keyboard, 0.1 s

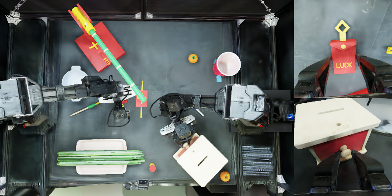R 183 950 -135, 41 37 -84, -90 0 -44, 22. L -99 991 74, 2 100 -8, -98 0 -20, 49. Camera 1005, 2 100 6, 100 -2 0

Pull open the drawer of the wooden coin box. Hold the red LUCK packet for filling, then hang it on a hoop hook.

R> a7 f1 w6 x22 L> a1 r11 x44
